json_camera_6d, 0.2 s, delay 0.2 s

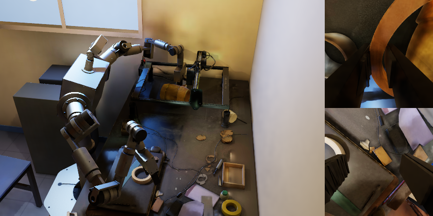R -45 311 1496, 26 79 55, 49 38 -78, 72. L 123 -150 2342, 1 82 57, -34 54 -77, 17. Camera 1265, 0 -83 -56
{"right": {"position": [-0.045, 0.311, 1.496], "rotation": [0.829, -0.478, 0.289, 0.492, 0.379, -0.784], "gripper": 0.072}, "left": {"position": [0.123, -0.150, 2.342], "rotation": [0.941, 0.184, -0.283, -0.338, 0.537, -0.773], "gripper": 0.017}}

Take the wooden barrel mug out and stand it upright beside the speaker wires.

{"right": {"position": [-0.045, 0.309, 1.496], "rotation": [0.829, -0.478, 0.290, 0.493, 0.381, -0.782], "gripper": 0.072}, "left": {"position": [0.108, -0.158, 2.336], "rotation": [0.941, 0.183, -0.283, -0.337, 0.537, -0.773], "gripper": 0.000}}
